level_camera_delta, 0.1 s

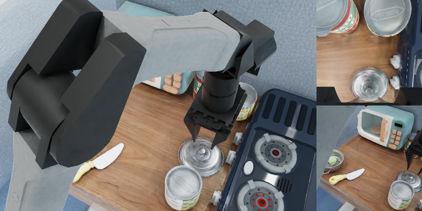R 89 563 329, 5 99 11, 88 0 -47, 33. Camera 623, 0 81 59, 100 0 0

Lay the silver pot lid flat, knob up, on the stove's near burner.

R501511498500500500501
